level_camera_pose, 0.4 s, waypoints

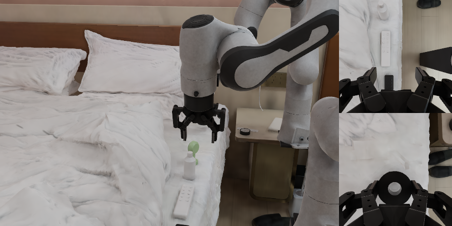R 160 612 1577, 5 98 21, 97 0 -24, 55. L 80 398 896, 5 96 26, 98 0 -20, 68. Camera 734, 0 34 94, 100 0 0
R540653644505598521597500476055 L520600474505596526598500480068

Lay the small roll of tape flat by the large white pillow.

R540658644505598520597500476015
